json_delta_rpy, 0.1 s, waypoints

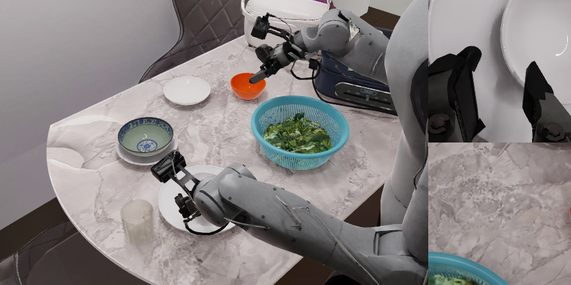R 456 -246 194, 80 12 -59, 15 -99 0, 121. L 456 177 94, 50 -45 -74, -43 -87 24, 25. Camera 158 802 875, 27 -70 -66, -93 -37 0

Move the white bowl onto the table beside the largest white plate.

{"left": {"position": {"x": 1.5, "y": -3.7, "z": -1.2}, "rotation": {"roll": -0.1, "pitch": 0.0, "yaw": -0.1}, "grip": 0.20}}
